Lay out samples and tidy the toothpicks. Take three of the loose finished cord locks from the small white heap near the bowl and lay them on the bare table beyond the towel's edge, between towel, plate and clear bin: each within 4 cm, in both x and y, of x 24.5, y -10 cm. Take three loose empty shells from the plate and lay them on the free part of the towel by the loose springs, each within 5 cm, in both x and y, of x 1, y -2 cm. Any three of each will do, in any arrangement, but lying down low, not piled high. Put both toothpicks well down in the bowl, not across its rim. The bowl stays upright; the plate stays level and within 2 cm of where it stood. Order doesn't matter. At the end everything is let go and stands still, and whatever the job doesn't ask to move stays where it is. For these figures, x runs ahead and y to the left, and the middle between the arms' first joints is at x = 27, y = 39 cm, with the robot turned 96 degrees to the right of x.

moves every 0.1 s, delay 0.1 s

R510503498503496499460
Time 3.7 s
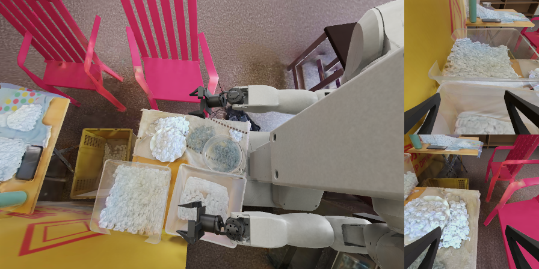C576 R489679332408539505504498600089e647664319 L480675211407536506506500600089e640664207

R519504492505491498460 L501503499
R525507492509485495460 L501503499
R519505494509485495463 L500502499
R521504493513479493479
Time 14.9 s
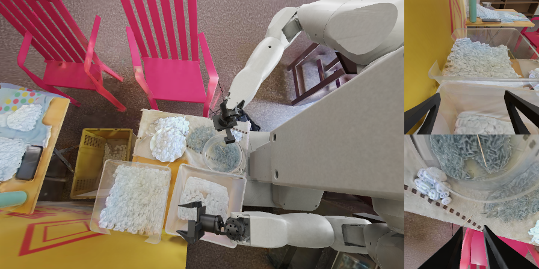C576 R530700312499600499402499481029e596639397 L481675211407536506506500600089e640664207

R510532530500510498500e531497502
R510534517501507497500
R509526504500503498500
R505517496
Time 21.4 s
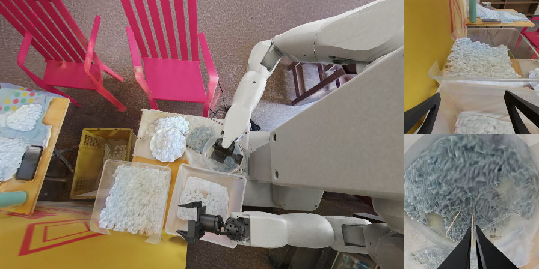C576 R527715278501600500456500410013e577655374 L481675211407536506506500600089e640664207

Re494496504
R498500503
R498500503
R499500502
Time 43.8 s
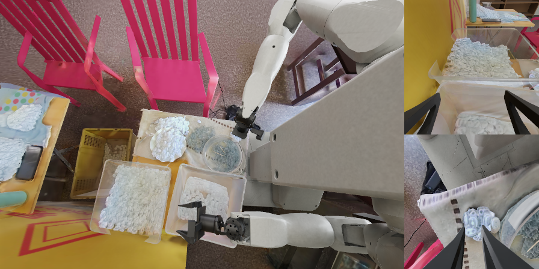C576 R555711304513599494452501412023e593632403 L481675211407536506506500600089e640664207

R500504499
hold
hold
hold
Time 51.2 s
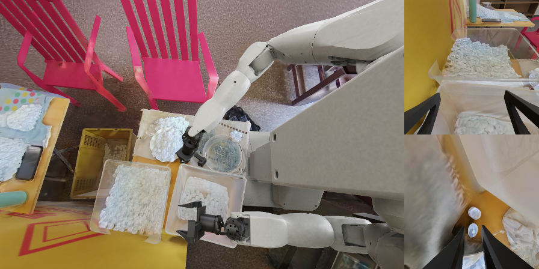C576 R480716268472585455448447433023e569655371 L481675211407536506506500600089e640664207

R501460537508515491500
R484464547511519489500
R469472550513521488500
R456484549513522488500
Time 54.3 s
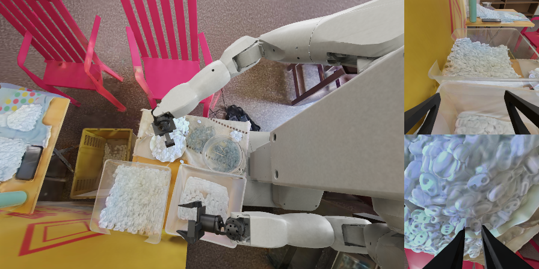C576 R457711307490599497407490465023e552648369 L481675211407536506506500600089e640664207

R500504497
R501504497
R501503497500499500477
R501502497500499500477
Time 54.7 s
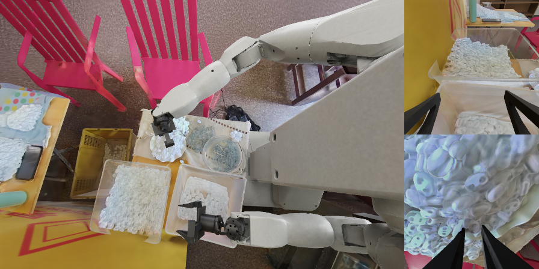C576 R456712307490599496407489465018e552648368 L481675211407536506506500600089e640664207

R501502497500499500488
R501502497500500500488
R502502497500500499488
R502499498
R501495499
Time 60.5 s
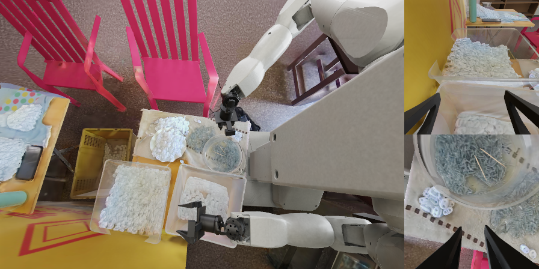C576 R534704308501594465401497490031e606630405 L481675211407536506506500600089e640664207

R543515485494506496500e534500496
R534518488495504497500e527503494
R519516493497502498500
R508513496
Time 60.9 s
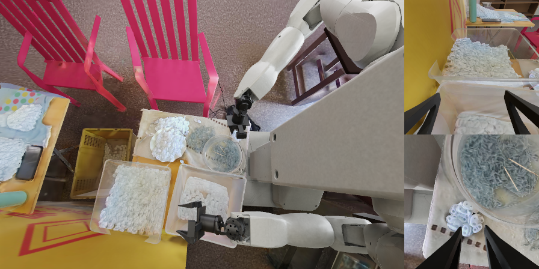C576 R548709303502591458400501497031e616629404 L481675211407536506506500600089e640664207

R498511500
R499509500
R498505500
R499502500
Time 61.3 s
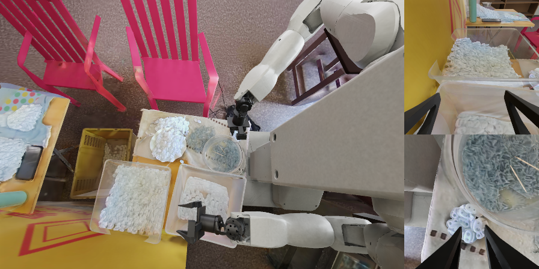C576 R548713303502591458400501498031e618631402 L481675211407536506506500600089e640664207

hold
hold
R498503499
R497505498
R497505498
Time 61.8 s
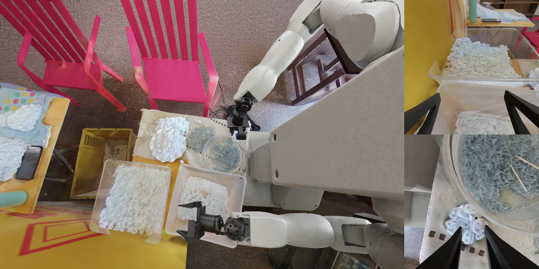C576 R548713303502591458400501498031e618632402 L481675211407536506506500600089e640664207

R498506498
R499507499
R500506500
R499506500
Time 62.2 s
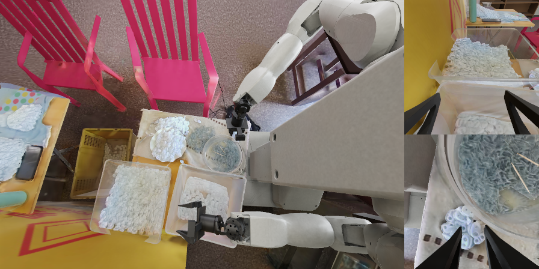C576 R548716303502591458400501498031e618633401 L481675211407536506506500600089e640664207

R499507500
R500507499
R500503499
R500500500
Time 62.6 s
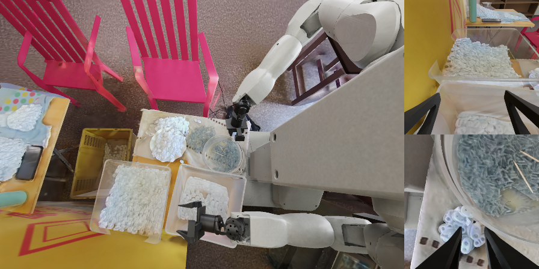C576 R547717302501590457400500498031e618634400 L481675211407536506506500600089e640664207

R500500500
hold
hold
R500500500500500500469
R500500500500500500469
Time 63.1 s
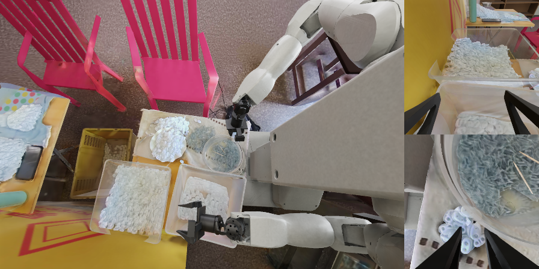C576 R547717302501590457400500497024e618634400 L481675211407536506506500600089e640664207

R500500500500500500483
R500500500500500500487
R500500500500500500487
R500500500500500500487
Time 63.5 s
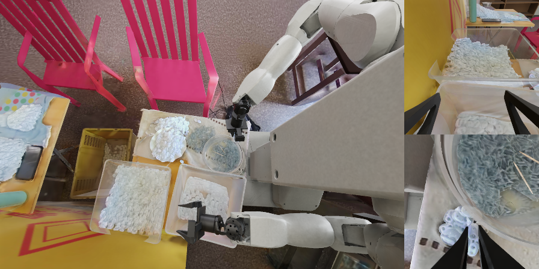C576 R547717302501590457400500497013e618634400 L481675211407536506506500600089e640664207

R500496500
R500492500
R500487501
R500482499
R501488501
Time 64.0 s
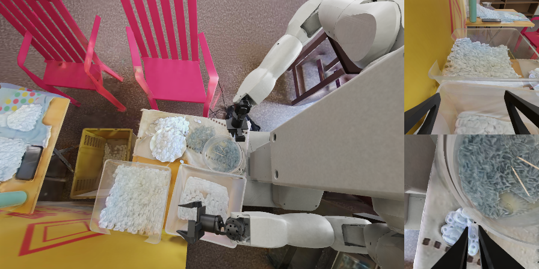C576 R547716301501590457400500498013e618634400 L481675211407536506506500600089e640664207

R499495502
hold
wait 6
R498490504500499501490
R497480507500497502490
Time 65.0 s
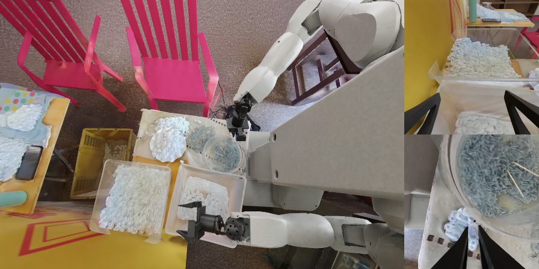C576 R548713301501590457400500497013e617633401 L481675211407536506506500600089e640664207

R482472505501493506490
R469470499502489508490
R455479490502488512490
R459487485500490511490
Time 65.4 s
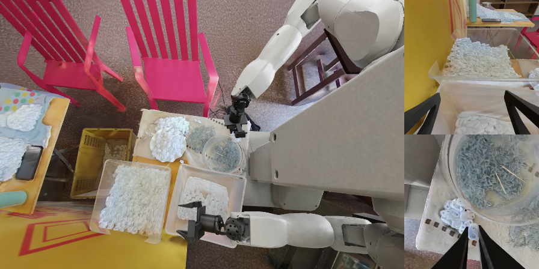C576 R540703304500592460401494487013e612630404 L481675211407536506506500600089e640664207

R461494479500489510490
R470499484501491507490
R462499480501489510490
R466497482501490510490
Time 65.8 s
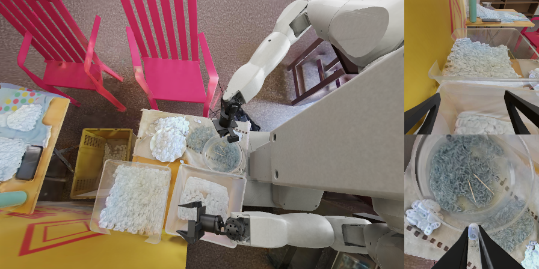C576 R528701298495592461406483472013e602637400 L481675211407536506506500600089e640664207

R456497480501488512490
R468498484501490509490
R461500478502488510490
R469498484501490508490
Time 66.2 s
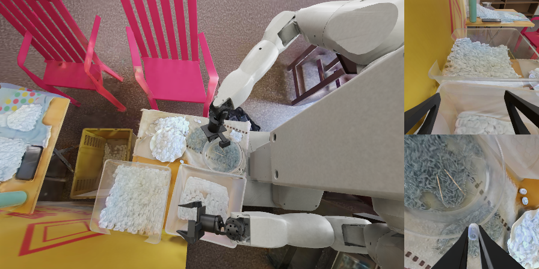C576 R515701292489591461413472460013e593642395 L481675211407536506506500600089e640664207

R456498477501486512490
R448507471502483515490
R441516466503482516490
R454518464501486512490
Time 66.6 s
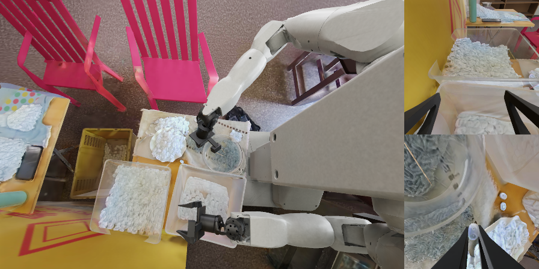C576 R500703286482591462428462442013e582646388 L481675211407536506506500600089e640664207

R468522471501489509490
R481522480501493506490
R491524487501495503490e496511482
R494517489500497502490
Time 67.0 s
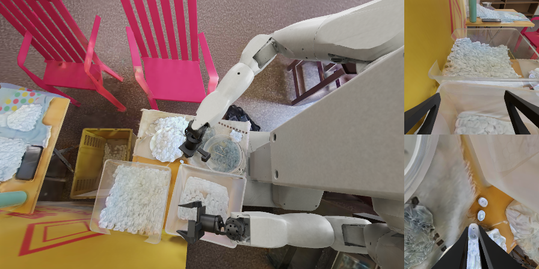C576 R485711274476588460445454431013e571652376 L481675211407536506506500600089e640664207

R498515490
R498510490
R498508493
R499504496500500500514
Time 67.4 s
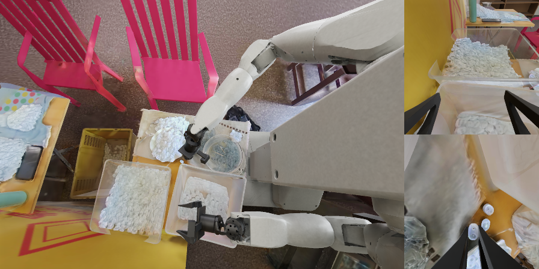C576 R484717273476588460446454430013e571654373 L481675211407536506506500600089e640664207

R501502497500500500512
R501500497500500500510
R501500497
R500500496
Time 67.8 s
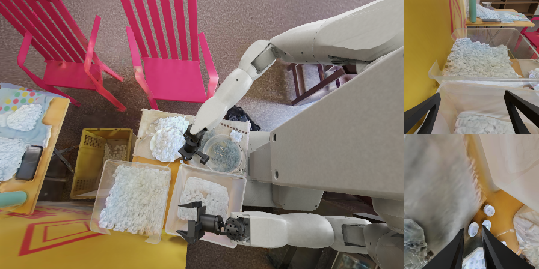C576 R484718272476589460446454430024e571655372 L481675211407536506506500600089e640664207

R500500496
R500500497
hold
hold
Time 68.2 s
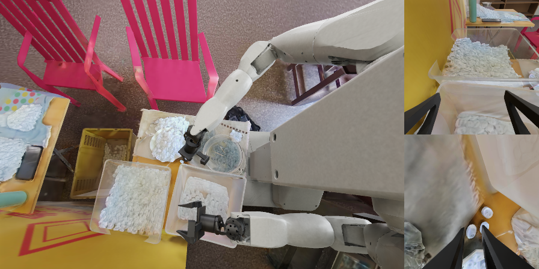C576 R484717271476588460446453430024e571655372 L481675211407536506506500600089e640664207

hold
R503491504500502499500
R506480508500504497500
R507465517502513491500
R502457528505521487500
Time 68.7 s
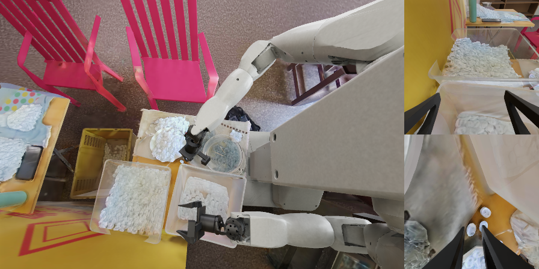C576 R486714272478590462440457432024e571654372 L481675211407536506506500600089e640664207

R490463534506525485500
R480471534505526484500
R471486532505523486500
R468496526504519489500
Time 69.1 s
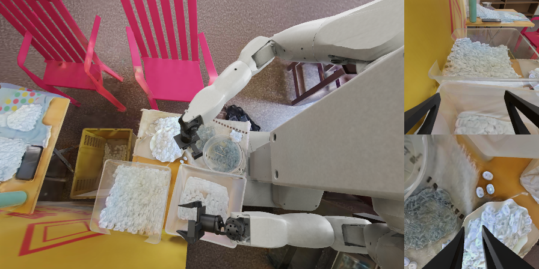C576 R482702287489597477413479455024e568653374 L481675211407536506506500600089e640664207

R475505517502513492500
R483509512501508495500
R492512507501504497500
R497512504
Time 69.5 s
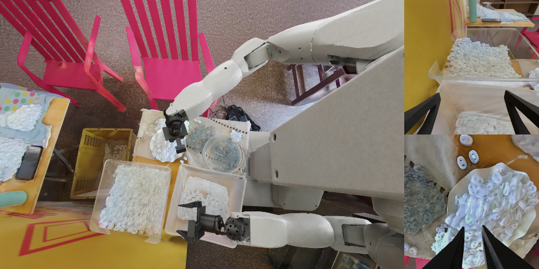C576 R472702294493598482406487469024e562652371 L481675211407536506506500600089e640664207

R499509500
R500508499
R500505499
R501503499e499498503
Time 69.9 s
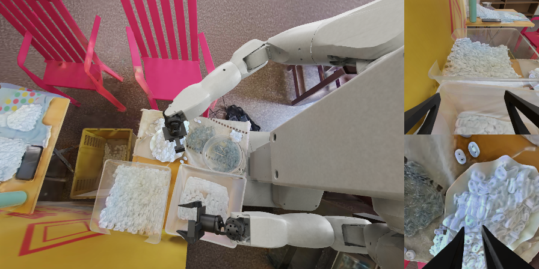C576 R472706295495598483405490471024e562652370 L481675211407536506506500600089e640664207

Re499497504
hold
R498498502
R497497503
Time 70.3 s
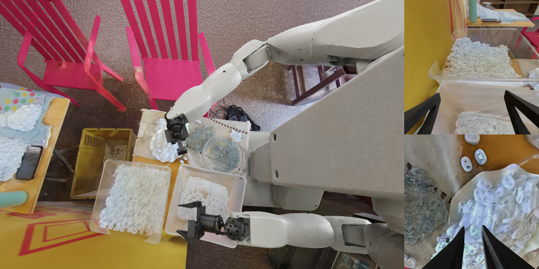C576 R474708293496598482405491469024e562653369 L481675211407536506506500600089e640664207

R499498502
hold
hold
hold
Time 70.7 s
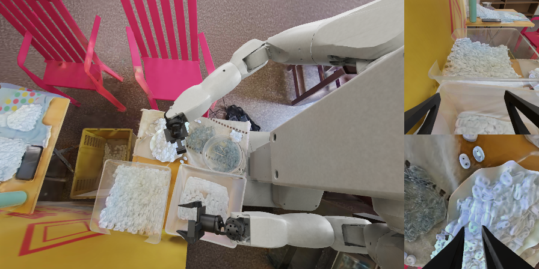C576 R473708294496598482405491470024e562652370 L481675211407536506506500600089e640664207

hold
R500503501
R500505502
R501507502
R501509503
R501507502
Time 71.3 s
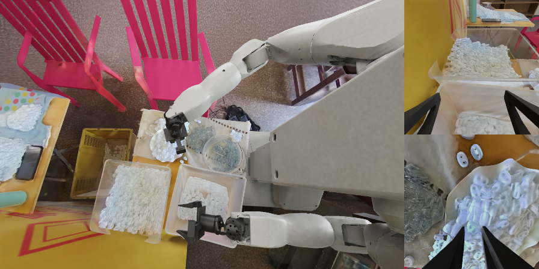C576 R472708294495598482405490470024e562652370 L481675211407536506506500600089e640664207

R502507501
R502508500
R501507499
R501506499
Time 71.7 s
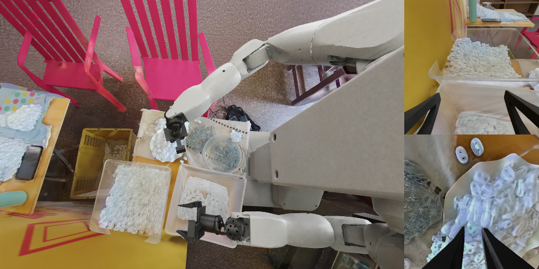C576 R472710295495598482405490471024e562652370 L481675211407536506506500600089e640664207

R501504499
R501502499500499500476
R501502499500499500476
R501501499500500500488
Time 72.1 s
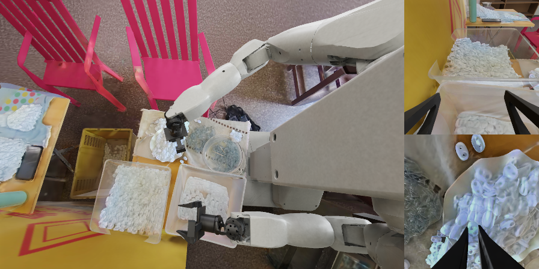C576 R472711296495598482405490471013e562653370 L481675211407536506506500600089e640664207

R501501499500500500488
R501501499500500500488
R501498499
R501495499
R501494500
R500493500
R500491499
R500491499
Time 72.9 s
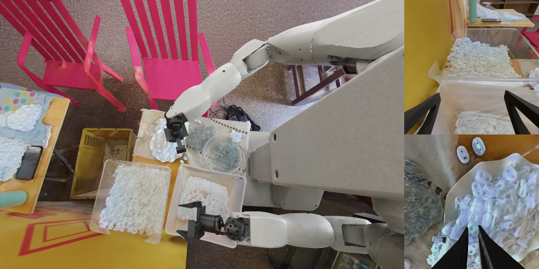C576 R472711295495598482405490470013e562653370 L481675211407536506506500600089e640664207

R500490500
R500491501
R499493501
R498496501
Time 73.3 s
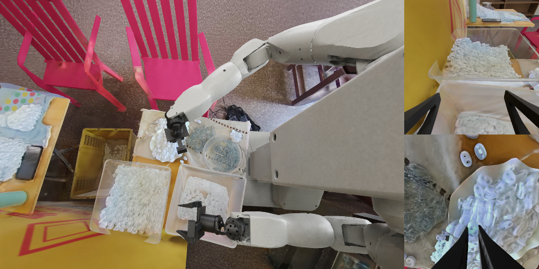C576 R474708295495598482405490470013e562652370 L481675211407536506506500600089e640664207

R499498501
R499498501
R499498501
hold
hold
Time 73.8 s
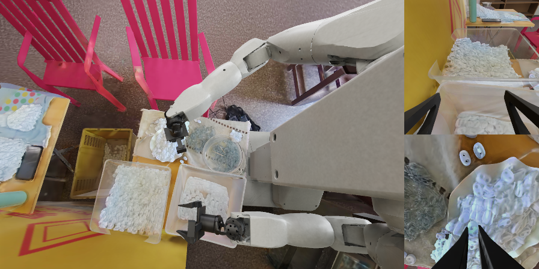C576 R473708295495598482405490470013e562652371 L481675211407536506506500600089e640664207

hold
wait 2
R507495508500499500490
R514490516500498499490
R529492536501494497490
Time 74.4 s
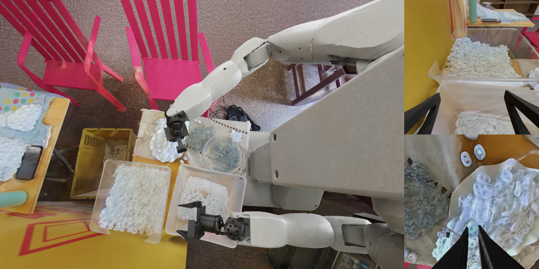C576 R474706296495598482405490470013e563651373 L481675211407536506506500600089e640664207

R542500551503490495490
R546516552504489493490
R540526547504490494490
R524529528502493496490
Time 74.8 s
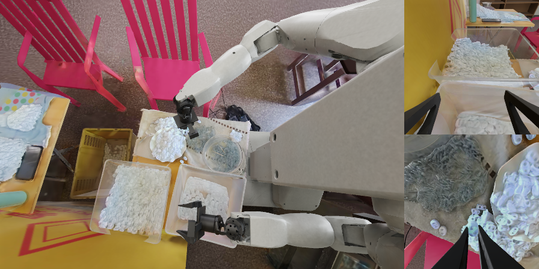C576 R486704311502599484409495459013e571645385 L481675211407536506506500600089e640664207

R514530513501496497490
R506527503
R503522499e499503496
R500516497e498502497
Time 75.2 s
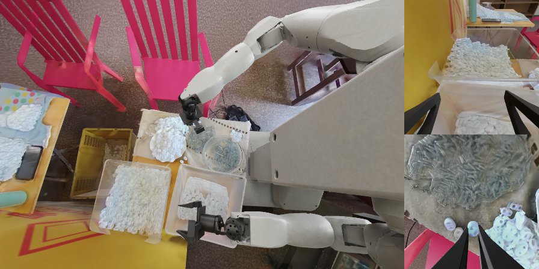C576 R493714319508599486412500453013e576644389 L481675211407536506506500600089e640664207

R501513499
R499506499500499500514
R499503498500499500512
R499503498500500501510
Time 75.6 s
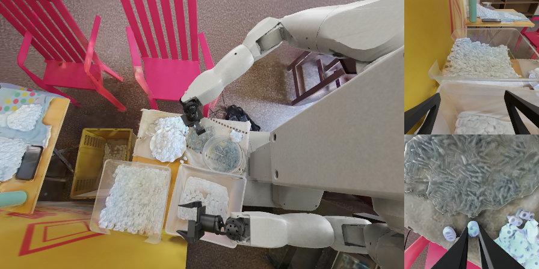C576 R494719319509599486412501453013e576644388 L481675211407536506506500600089e640664207

R500502499
R500502499
R499502499
R499501499
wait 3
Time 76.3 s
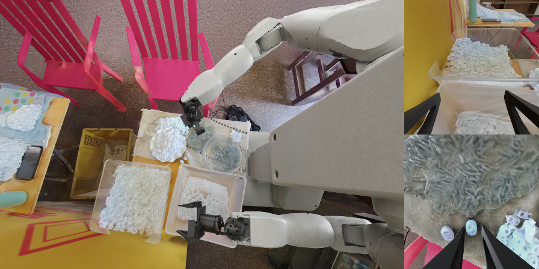C576 R493719319508599486412501452024e576644388 L481675211407536506506500600089e640664207

R499491499
R500481499
R502467505
R501456510
R497457519
R498463520
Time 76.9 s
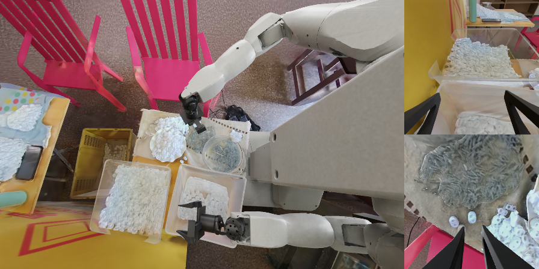C576 R493708319507599486412499452024e576641391 L481675211407536506506500600089e640664207

R502475517
R503482514
R503492509e498488510
R503496504e497491506
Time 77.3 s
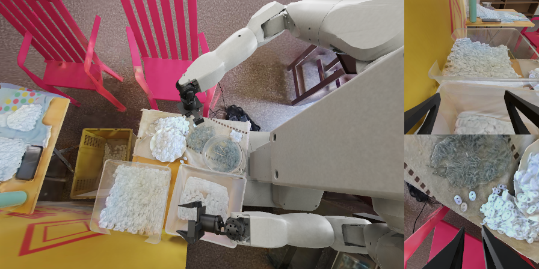C576 R491698325506599486412498453024e575636396 L481675211407536506506500600089e640664207

R502498502
R501498501
R502498500
R502498500
R502499500
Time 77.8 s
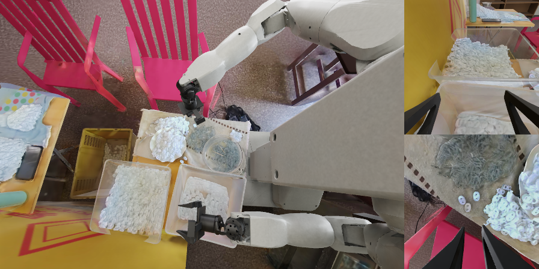C576 R493698325508599486412500452024e575634398 L481675211407536506506500600089e640664207

hold
hold
hold
hold
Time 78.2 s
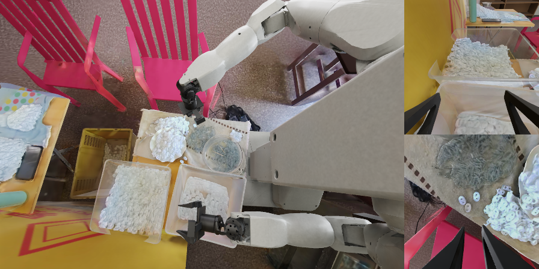C576 R493698325508599486412500452024e575634398 L481675211407536506506500600089e640664207

hold
hold
hold
hold
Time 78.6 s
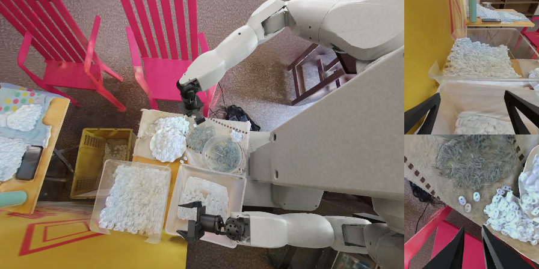C576 R493698325508599486412500452024e575634398 L481675211407536506506500600089e640664207

hold
hold
hold
hold
